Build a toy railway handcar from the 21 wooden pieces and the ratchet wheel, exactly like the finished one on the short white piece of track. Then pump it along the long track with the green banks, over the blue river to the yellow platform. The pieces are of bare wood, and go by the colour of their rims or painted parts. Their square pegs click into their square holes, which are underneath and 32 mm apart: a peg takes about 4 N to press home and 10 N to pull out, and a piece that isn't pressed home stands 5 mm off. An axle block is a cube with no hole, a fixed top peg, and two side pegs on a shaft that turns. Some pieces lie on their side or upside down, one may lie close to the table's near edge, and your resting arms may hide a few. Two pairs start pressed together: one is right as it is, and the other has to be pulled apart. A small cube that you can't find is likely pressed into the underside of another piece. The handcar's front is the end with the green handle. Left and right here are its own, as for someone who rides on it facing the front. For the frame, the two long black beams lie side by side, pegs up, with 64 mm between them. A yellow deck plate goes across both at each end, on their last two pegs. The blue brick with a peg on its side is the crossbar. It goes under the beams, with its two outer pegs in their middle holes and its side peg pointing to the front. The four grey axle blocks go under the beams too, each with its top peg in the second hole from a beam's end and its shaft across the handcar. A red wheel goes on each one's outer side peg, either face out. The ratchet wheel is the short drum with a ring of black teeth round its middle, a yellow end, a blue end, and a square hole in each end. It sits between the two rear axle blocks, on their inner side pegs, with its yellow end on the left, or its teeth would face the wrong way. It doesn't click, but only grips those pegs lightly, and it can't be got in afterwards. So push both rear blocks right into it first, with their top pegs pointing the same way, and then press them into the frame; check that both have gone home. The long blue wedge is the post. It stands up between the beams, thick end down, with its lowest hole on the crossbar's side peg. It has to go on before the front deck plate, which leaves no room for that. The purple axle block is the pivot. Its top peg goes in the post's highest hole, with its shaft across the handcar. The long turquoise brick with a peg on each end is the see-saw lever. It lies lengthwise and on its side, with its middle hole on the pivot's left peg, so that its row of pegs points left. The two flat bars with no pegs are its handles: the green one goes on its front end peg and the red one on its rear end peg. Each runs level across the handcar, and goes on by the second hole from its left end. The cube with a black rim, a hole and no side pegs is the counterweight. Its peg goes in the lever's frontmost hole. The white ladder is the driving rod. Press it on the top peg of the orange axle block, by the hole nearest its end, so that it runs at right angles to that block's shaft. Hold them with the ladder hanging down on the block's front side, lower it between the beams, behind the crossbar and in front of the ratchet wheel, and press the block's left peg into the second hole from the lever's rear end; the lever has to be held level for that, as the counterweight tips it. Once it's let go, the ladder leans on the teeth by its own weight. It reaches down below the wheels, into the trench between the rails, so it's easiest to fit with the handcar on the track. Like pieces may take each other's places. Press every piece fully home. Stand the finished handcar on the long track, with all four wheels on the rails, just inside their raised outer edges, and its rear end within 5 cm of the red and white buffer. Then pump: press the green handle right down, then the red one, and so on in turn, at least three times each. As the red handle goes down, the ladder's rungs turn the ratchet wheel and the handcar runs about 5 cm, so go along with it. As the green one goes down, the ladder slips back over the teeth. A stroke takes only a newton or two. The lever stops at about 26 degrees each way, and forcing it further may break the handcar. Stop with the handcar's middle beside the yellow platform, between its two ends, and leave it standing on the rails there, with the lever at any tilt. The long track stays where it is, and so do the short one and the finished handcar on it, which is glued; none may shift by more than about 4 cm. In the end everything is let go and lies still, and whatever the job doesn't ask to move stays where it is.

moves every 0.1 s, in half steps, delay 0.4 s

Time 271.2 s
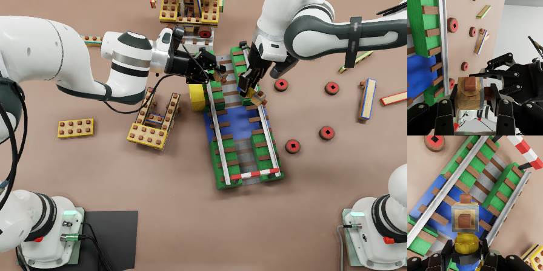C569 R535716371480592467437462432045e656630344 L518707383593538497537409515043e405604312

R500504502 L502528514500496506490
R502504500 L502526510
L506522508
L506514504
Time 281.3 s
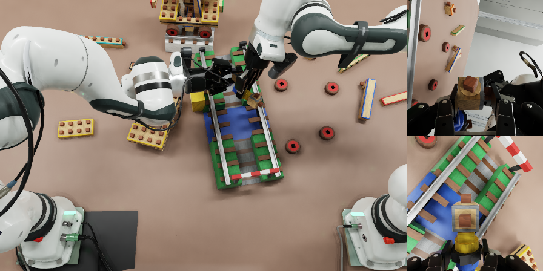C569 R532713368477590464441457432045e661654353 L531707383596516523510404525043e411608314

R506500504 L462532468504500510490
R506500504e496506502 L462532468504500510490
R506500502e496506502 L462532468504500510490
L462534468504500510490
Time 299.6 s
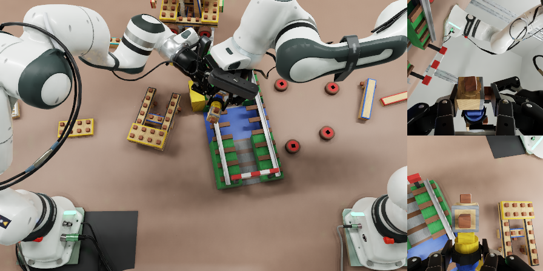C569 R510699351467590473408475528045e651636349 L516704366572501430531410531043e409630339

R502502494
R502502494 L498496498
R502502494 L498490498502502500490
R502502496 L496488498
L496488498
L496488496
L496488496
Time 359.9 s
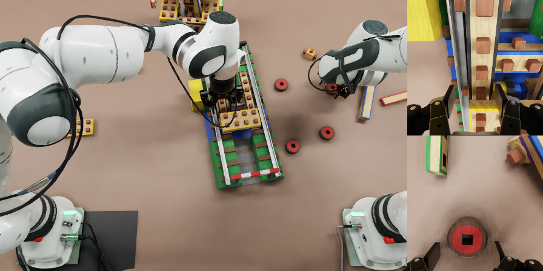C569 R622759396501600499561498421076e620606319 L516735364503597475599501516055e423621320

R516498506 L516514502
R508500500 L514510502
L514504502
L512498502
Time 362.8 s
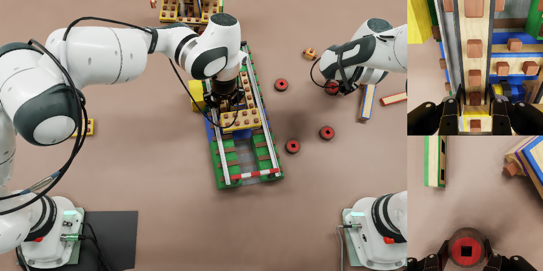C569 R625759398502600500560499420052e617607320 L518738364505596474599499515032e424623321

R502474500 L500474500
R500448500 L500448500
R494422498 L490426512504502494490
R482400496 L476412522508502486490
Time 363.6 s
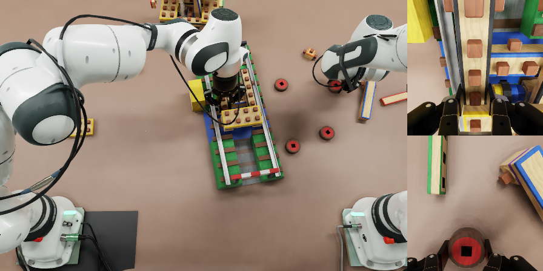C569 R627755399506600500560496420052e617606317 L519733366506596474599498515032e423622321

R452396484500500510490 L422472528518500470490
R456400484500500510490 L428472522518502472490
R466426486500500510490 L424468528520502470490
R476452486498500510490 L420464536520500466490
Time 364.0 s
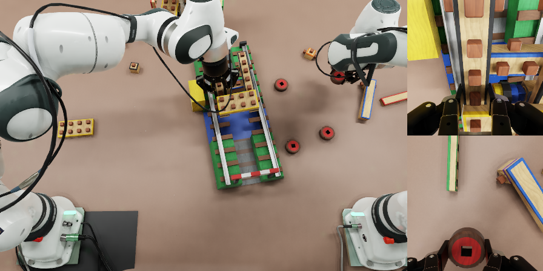C569 R624740400506600500559496420052e622600308 L515724375519596478598484513032e415615320

R484474486498498508490 L430468528518500474490
R490486488498498506490 L424468530520498474490
R490488488498498506490 L430468528520498476490
R488488488498498506490 L436470526520498476490
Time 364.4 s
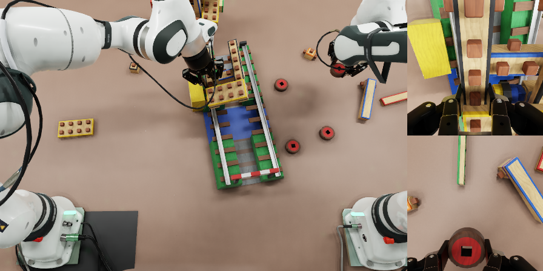C569 R619729400505600501559498419052e629596302 L507722382534593484594467510032e407609318

R488488490500498506490 L446476514516498486490
R490488492500498506490 L450480510514498488490
R492492492 L456480506512498490490
R496496492 L460480508512498488490
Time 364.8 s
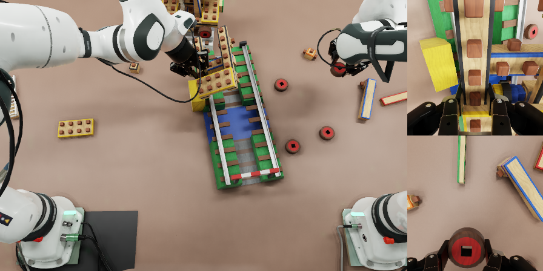C569 R619728399505600500559498419052e630595301 L500718389548587490588452506032e400605316

R498502494 L458482506512496492490
R500504496 L460484506512496494490
R502506498 L462484502510496494490
R502504502 L464484502510496494490
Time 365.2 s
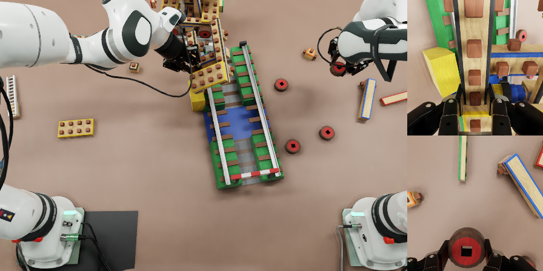C569 R618726399503600500559499419052e632595300 L495716393555583493583445503032e396603316

R502502504 L462484502510496494490
R502502504 L464486500510494498490
R500502504 L468488496508494500490
R500502504 L472490490506494502490
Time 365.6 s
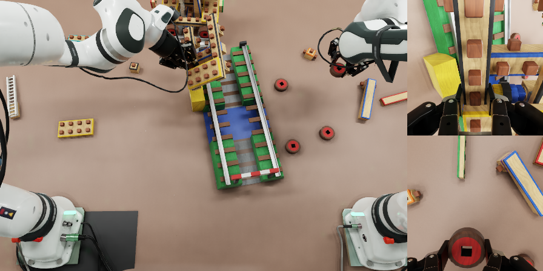C569 R617726398502600500559499419052e633594299 L493715395560580495580440501032e395603315

R502502504 L474490488506496502490
R502502504 L476490488506496502490
L474492488506496502490
L476492488504496504490
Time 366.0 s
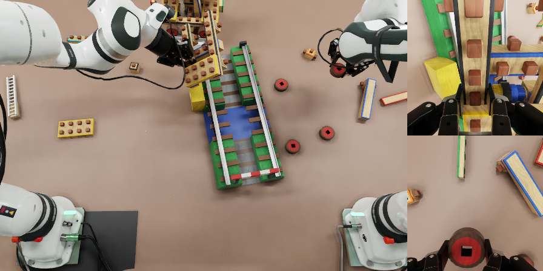C569 R617726398502600500560499420052e633594299 L491715397563578496578437500032e394603315

L480494488
L488498492
L496500498
L502504502
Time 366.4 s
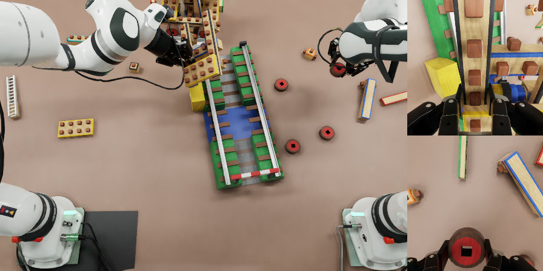C569 R617726398502600500560499420052e633594299 L490714397563578498578437500032e393602314

L504504504
L506504506
L506504506
L506504506
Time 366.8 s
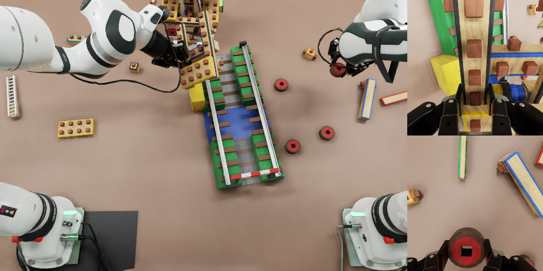C569 R618726398502600500560499420052e633594299 L488713395561579500579439499032e392600311

L506504506
L506504506
L506504506
L506504506
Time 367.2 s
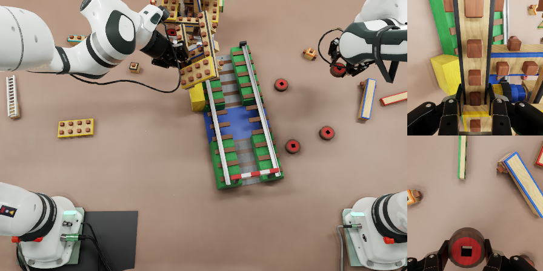C569 R618726398502600500560499420052e633594299 L487713395561579500579439500032e392600311

L506502506
L506502506
L504500504
hold
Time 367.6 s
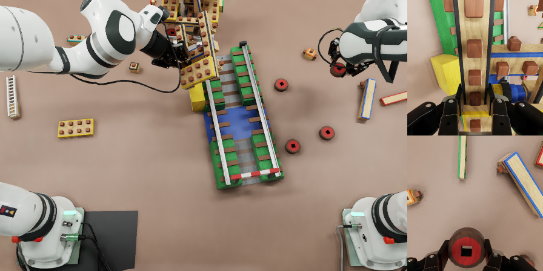C569 R618726398502600500560499420052e633594299 L487713395561579499579439500032e392600311

hold
hold
hold
hold
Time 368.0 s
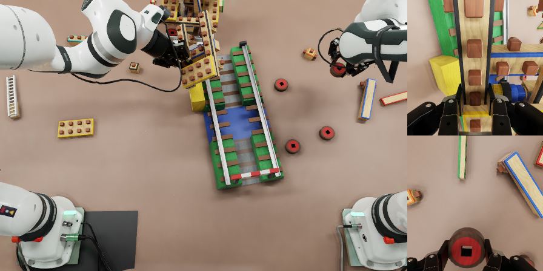C569 R618726398502600500560499420052e633594299 L488713396562579499579438501032e393601312

R498500502e496500502
R494498502e498500500
R488496502500502502490e498500500
R480492504500502506490e496500498
R470488504500504508490e496500496
R460484504500504510490e496500496
R452480506500506512490e496498494
R444476506500506516490e496498492
R440472506500506518490e496498492
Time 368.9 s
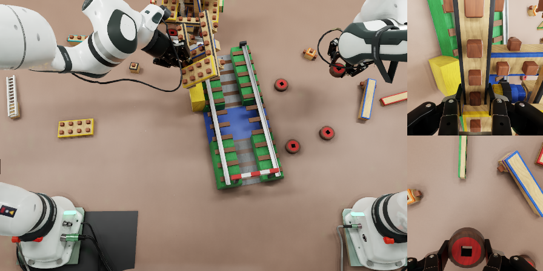C569 R617726398501600500559500420052e632595299 L489713396562579499579438500032e393601312

R434470504500506518490e498498490
R428468502500506520490e498498490
R420466498498506522490e500498490
R416464496498506526490e502498490
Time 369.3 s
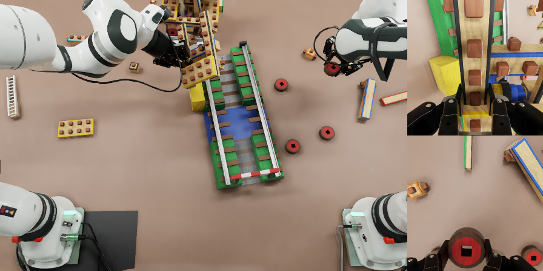C569 R611725399496600501557503418052e632594299 L489713396562579499579438500032e393601312

R412464492496506528490e504498490
R410464488494506528490e506498492
R406464484492506530490e508498494
R404464480492506530490e510498496
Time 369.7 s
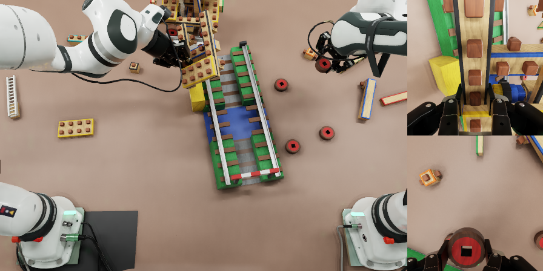C569 R602721400487599503554509416052e631594298 L489713396562579499579438500032e393601312

R402464476490506532490e510498498
R402464472488506534490e512498498
R404464470486504532490e514498500
R402466470486504532490e514498502
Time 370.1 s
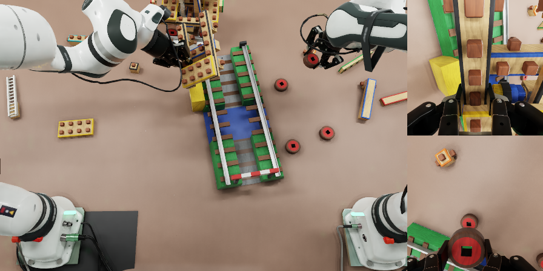C569 R589716401476597505549517415052e630594296 L488713396562579499579438500032e393601312

R396466466484504534490e514500506
R398470462482504536490e514500510
R406470462482504536490e516500512
R408470462482502534490e516500514
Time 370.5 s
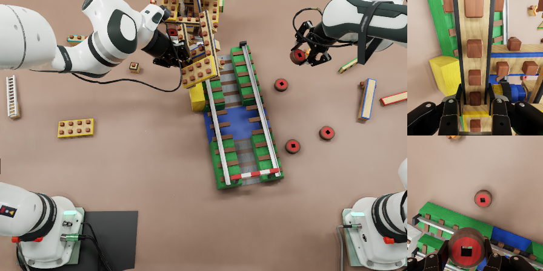C569 R576710401462592506543523413052e629594295 L488713396562579499579438500032e393601312

R408470462482502534490e516502514
R408472462480502534490e516502516
R412474462480502534490e516502518
R416476462480502532490e514502522
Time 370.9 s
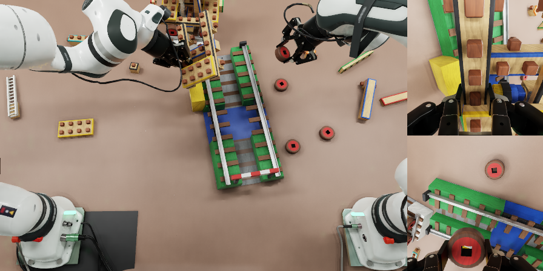C569 R562704400450586506537527411052e628594294 L488713396562579499579438500032e393601312

R418482462478500530490e512504524
R424488462478500530490e510504528
R428494464478500528490e508506530
R434500466478498526490e504506532
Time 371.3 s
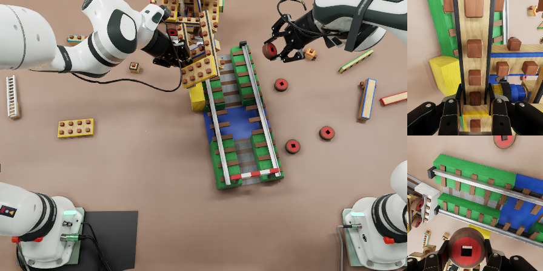C569 R550697398439579506530530410052e628594293 L488713396562579499579438500032e393601312

R440508468478498524490e502508534
R446512470480498520490e500508534
R450518472480498518490e496508534
R456524472480498516490e494508534
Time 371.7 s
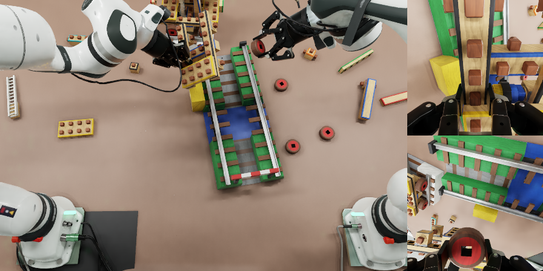C569 R540690395430571505525531408052e628593292 L488713395561579499579439500032e393600312

R462530474480498512490e492508534
R470536478482496510490e492508534
R478540480482496508490e490508534
R482544482484496506490e490510534
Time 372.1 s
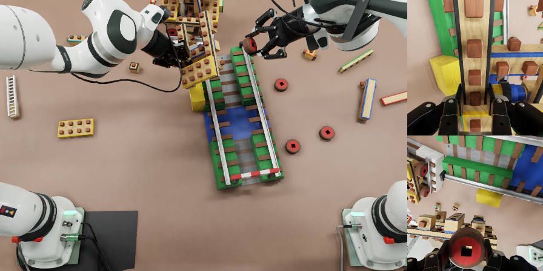C569 R534685394424565505521531407052e628593292 L488713395561579499579439500032e393600312

R486548482484496504490
R488550482484496502490
R488552482484496500490
R490552482484496500490
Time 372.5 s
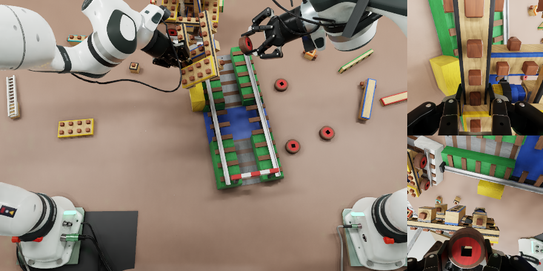C569 R531683393422562504519531407052e629593292 L488713395561579499579439500032e393600312

R492548486486496500490
R494536492490498500490
R496518498
hold
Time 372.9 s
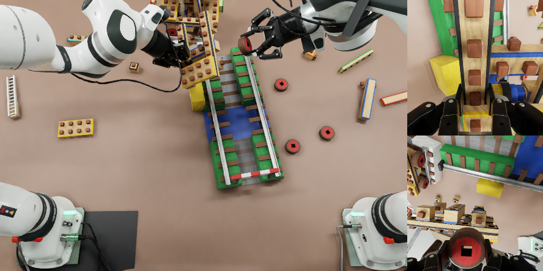C569 R530684392421561502520530407052e629593293 L488713395561579499579439500032e393600312

R498490500
R500488498
R502492496
R504496494
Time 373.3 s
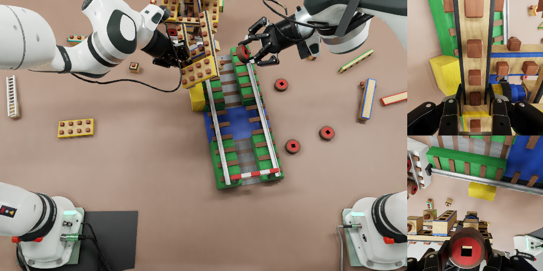C569 R529691391421561498521524405052e628595297 L488713395561579499579439500032e393600312

R506496494
R506498494
R506498494
R506498494
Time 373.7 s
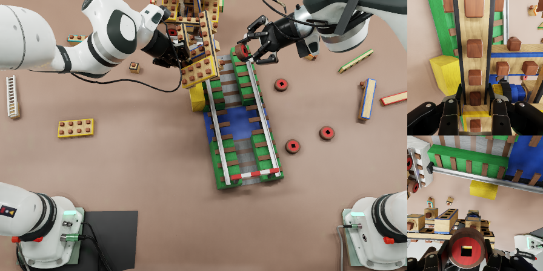C569 R528690391421561498521525405052e627595298 L488713395561579499579439500032e393600312

R506498494
R506498494
R506500494
R506502494
R504502496
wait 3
